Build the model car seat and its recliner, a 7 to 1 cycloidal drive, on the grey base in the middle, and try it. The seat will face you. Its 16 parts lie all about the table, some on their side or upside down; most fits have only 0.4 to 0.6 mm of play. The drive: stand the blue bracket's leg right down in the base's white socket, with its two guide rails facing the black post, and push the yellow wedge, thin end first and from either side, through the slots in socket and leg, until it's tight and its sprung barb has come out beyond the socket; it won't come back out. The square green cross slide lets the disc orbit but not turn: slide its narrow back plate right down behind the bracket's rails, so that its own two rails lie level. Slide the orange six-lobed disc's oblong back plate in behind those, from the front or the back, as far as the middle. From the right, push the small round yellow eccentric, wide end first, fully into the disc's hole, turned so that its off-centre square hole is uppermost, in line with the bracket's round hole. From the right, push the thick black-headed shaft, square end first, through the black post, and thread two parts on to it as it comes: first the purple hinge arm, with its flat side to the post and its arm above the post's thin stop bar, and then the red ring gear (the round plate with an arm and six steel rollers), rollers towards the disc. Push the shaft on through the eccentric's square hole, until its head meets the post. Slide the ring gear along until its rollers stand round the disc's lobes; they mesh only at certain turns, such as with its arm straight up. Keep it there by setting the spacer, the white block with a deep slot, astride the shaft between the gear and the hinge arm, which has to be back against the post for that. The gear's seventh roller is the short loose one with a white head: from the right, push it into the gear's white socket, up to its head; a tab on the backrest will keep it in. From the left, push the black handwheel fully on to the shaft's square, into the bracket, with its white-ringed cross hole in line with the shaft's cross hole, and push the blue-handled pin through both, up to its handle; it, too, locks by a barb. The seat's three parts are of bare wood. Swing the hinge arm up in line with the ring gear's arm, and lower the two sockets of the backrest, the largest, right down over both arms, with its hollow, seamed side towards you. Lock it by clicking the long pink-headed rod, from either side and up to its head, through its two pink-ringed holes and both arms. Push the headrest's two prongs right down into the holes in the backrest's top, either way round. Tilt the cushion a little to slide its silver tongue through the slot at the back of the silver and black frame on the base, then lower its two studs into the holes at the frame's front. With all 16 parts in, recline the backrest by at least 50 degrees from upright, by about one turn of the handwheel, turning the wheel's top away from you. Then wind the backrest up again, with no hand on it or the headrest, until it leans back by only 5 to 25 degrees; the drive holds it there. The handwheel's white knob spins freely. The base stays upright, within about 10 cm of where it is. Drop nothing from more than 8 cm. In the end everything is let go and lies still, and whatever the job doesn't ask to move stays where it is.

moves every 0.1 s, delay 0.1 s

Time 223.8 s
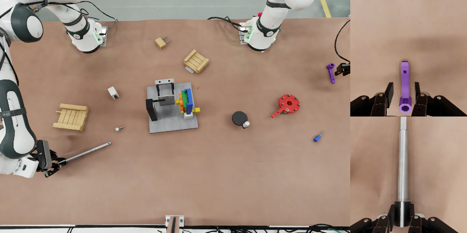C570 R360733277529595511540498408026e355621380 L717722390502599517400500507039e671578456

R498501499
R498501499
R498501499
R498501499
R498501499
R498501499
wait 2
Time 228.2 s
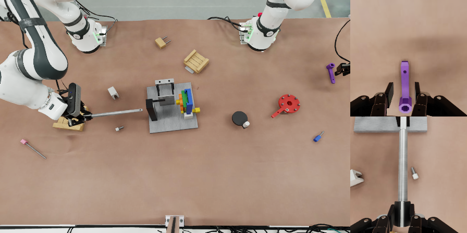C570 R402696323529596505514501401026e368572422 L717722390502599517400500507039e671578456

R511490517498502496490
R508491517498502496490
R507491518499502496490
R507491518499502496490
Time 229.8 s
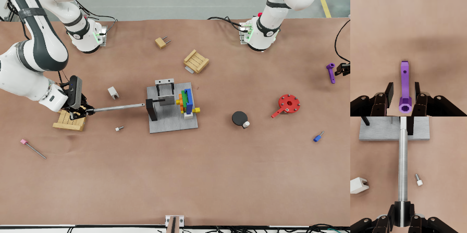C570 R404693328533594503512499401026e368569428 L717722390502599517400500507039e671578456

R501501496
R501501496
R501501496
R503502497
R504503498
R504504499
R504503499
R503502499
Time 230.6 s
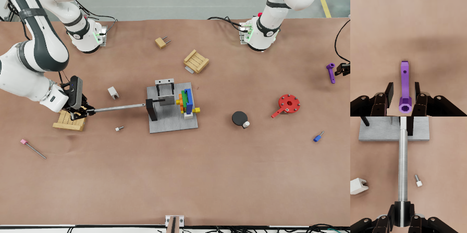C570 R405693328533594503513499401026e368569428 L717722390502599517400500507039e671578456

R503502498
R503501498
R503502499
R502502499
R502502499
R501502499
R501502499
R501502499
R501501498
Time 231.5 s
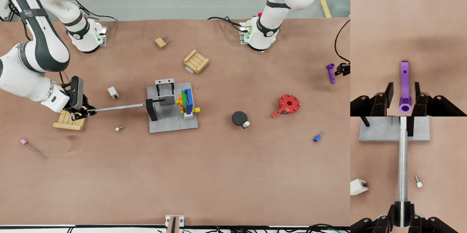C570 R406694328533594504513499401026e368569427 L717722390502599517400500507039e671578456

hold
hold
hold
R502500501
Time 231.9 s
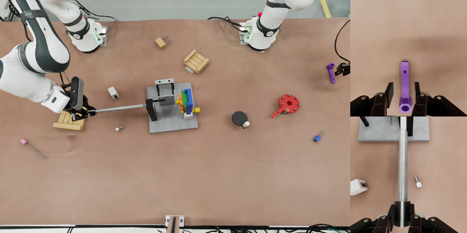C570 R406694327533594504513499401026e368570427 L717722390502599517400500507039e671578456

R503500501
R503500501
R503500501
R503500501
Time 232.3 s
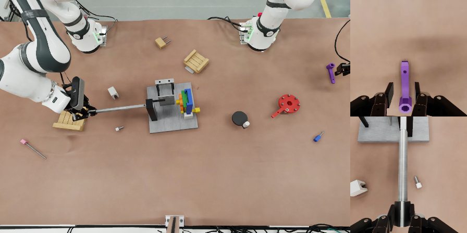C570 R407694327533594504512499401026e368570427 L717722390502599517400500507039e671578456

R503500501
R503500501
R503500501
R503500501
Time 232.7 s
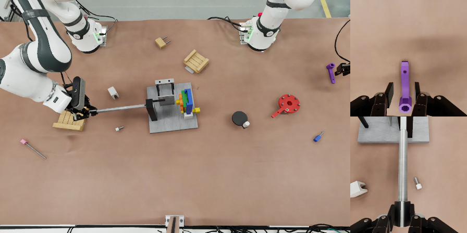C570 R407694327533594503512499401026e368570427 L717722390502599517400500507039e671578456

R503500501
R504500501
R504500501
R504500501
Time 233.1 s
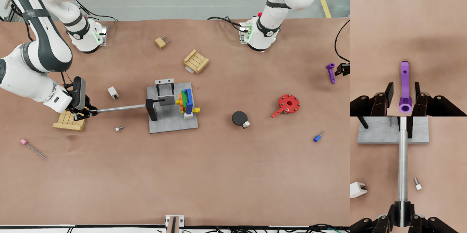C570 R408694327533594503512499401026e369570427 L717722390502599517400500507039e671578456

R503500501
hold
hold
hold
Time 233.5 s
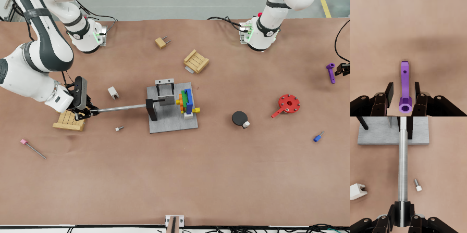C570 R409694328533594503512499401026e369570427 L717722390502599517400500507039e671578456

hold
R502501501
R506501501
R512501502
R516501503
R520501503
R521501503
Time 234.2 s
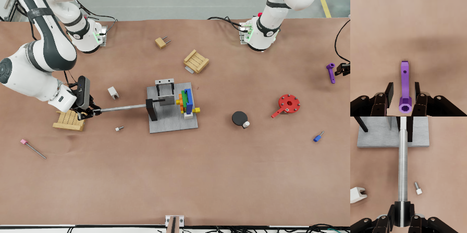C570 R412694328533594503512499401026e369570427 L717722390502599517400500507039e671578456

R517500502
R514500501
R511500501
R509500500
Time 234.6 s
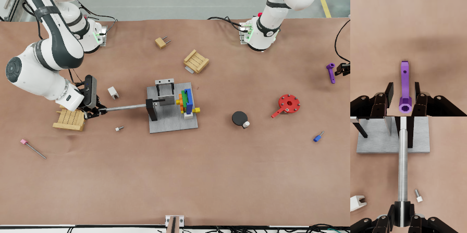C570 R418694329533594503512499401026e371570426 L717722390502599517400500507039e671578456

R508500500
R508500500
R508500500
R506500500
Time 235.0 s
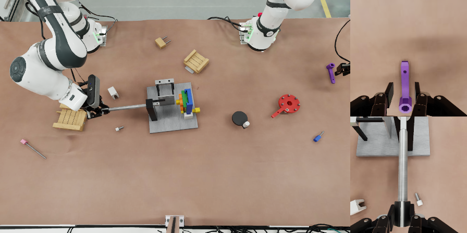C570 R421694329534594504512499401026e371570426 L717722390502599517400500507039e671578456

R504500500
R502500500
hold
hold
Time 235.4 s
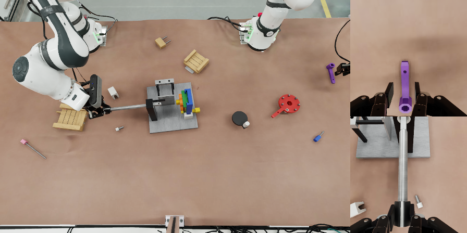C570 R423694329534594504512499401026e372570426 L717722390502599517400500507039e671578456

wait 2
L501507502
L501514503
L501520504
L501523502
L498522498
L496522496
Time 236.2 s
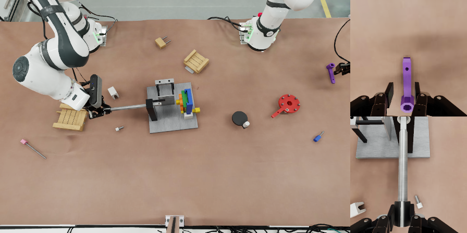C570 R423694329534594503512499401026e372570426 L719724393503598519400501508039e672578455

L496522495
L497521495
L497519494
L497519494
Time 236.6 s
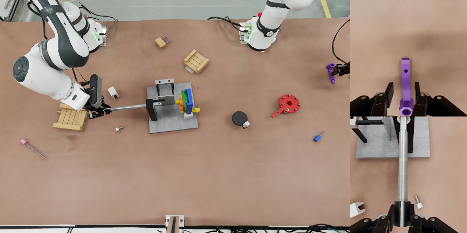C570 R423694329534594503512499401026e372570426 L718728394503598519400501508039e674580455

L498519494
L498516493
L498514493
L499513493
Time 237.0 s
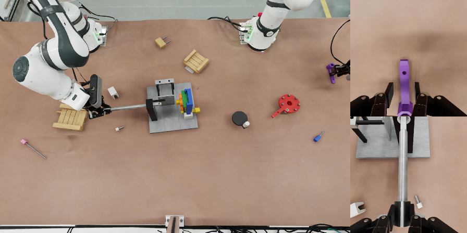C570 R423694329534594503512499401026e372570426 L718730394502598519400501508039e676581455

L500512493
L500511492
L499511492
L499510492
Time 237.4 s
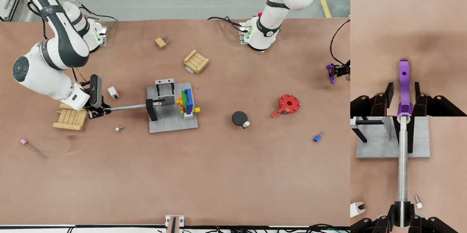C570 R423694329533594503512499401026e372570426 L718731394502598519400501508039e677582455

L499510492
L499510492
L498509493
L498507495
L500504497
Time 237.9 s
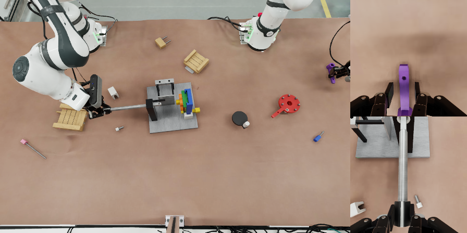C570 R423694329533594503512499401026e372570426 L718733393502598517400501508039e679583455

hold
L501498501
L501497502
L500497502
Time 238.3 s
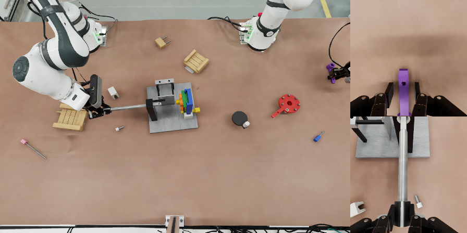C570 R423694329533594503512499401026e372570426 L718734392501599516400500507039e680585456

L500497502
L500497502
L500497502
L500497502
L500497502
L500497502
L500497502
L500497502
L499497503
L499499503
L498500503
L497500502
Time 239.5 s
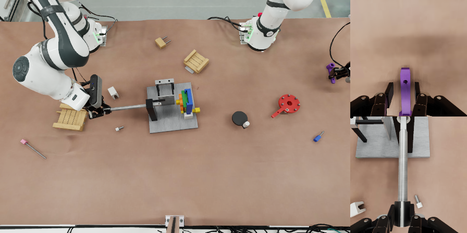C570 R423694329533594503512499401026e372570426 L718733392502599517400501508039e680584456

L498501502
hold
hold
hold
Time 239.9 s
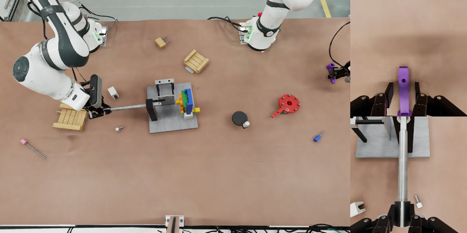C570 R423694329533594503512499401026e372570426 L718733393502599517400501508039e679584456

L500500499500500500462
L500500499500500500462
L500500499500500500464
L500500499500500500482
